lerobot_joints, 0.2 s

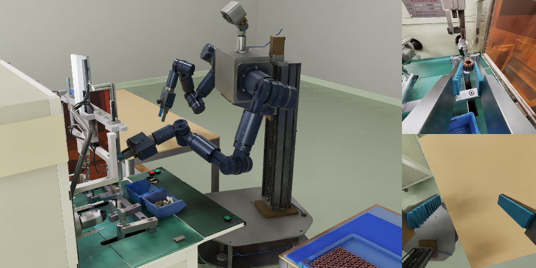R joints 120 -68 60 134 34 -128 -129, 379 -423 120, 30 2 -95, -1 -100 -2, 92. L joints -108 -89 147 -97 49 77 -67, 691 275 184, 93 16 -34, 16 -99 -1, 17. Torso joints 491. Base. Camera 792 2011 917, -24 -91 -34, -97 25 0
{"right_j1.pos": 120.2, "right_j2.pos": -67.8, "right_j3.pos": 60.5, "right_j4.pos": 133.8, "right_j5.pos": 34.2, "right_j6.pos": -128.4, "right_j7.pos": -129.3, "right_grip.pos": 100, "left_j1.pos": -107.7, "left_j2.pos": -88.9, "left_j3.pos": 146.9, "left_j4.pos": -97.2, "left_j5.pos": 48.8, "left_j6.pos": 77.0, "left_j7.pos": -67.2, "left_grip.pos": 18, "t1.pos": 491.0, "forward.pos": 0.0, "left.pos": 0.0, "turn_left.pos": 0.0}

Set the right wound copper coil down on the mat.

{"right_j1.pos": 120.2, "right_j2.pos": -67.8, "right_j3.pos": 60.5, "right_j4.pos": 133.8, "right_j5.pos": 34.2, "right_j6.pos": -128.4, "right_j7.pos": -129.3, "right_grip.pos": 100, "left_j1.pos": -101.8, "left_j2.pos": -84.4, "left_j3.pos": 150.2, "left_j4.pos": -109.2, "left_j5.pos": 46.0, "left_j6.pos": 80.0, "left_j7.pos": -61.7, "left_grip.pos": 12, "t1.pos": 491.0, "forward.pos": 0.0, "left.pos": 0.0, "turn_left.pos": 0.0}
